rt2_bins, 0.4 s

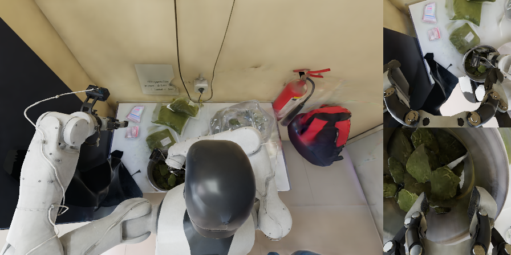R 280 140 110, 12 18 -98, 92 -40 4, 67. L 354 349 508, 53 -13 -84, -25 -97 0, 120. Camera 15 55 1183, 41 -2 -91, -2 -100 2

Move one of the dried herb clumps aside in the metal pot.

0 127 128 120 129 128 128 114 128 128 128 128 128 128 0
